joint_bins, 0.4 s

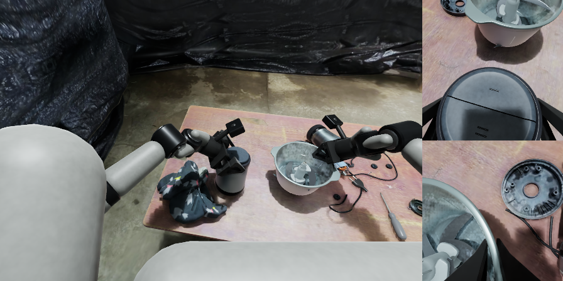R joints 0 58 -1 -113 49 55 -20, 513 -296 104, 45 37 -81, 38 -90 -20, 9. L joints -13 38 -34 -119 8 36 -48, 469 -23 135, 10 -77 -64, -98 -18 7, 87. Torso joints 595. Base. Camera 64 59 636, 70 0 -72, 0 -100 1

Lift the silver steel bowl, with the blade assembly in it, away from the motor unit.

128 128 128 128 128 128 128 0 127 128 129 126 129 128 128 131 128 128 128 128
